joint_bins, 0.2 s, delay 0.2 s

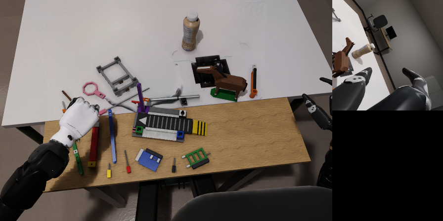R joints -11 -26 -25 -23 -18 -2 5, 427 -340 317, 85 53 -2, 26 -38 89, 51, tips -1 82 174, -2 148 179, -14 100 120, -32 100 120, -50 102 118. L joints -30 59 -26 -22 71 -11 -24, 478 281 176, 64 19 -74, 58 -75 31, 29, tips -1 98 165, -5 144 174, 7 102 116, 26 106 115, 44 111 111. Camera 117 64 872, 44 -3 -90, -8 -100 0

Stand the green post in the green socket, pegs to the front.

128 128 128 128 128 128 128 128 128 128 128 128 128 128 128 128 128 128 128 128 128 128 128 141 144 124 129 140 125 153 75 128 128 128 128 128 128 128 128 128 128 128 128 128 128 128
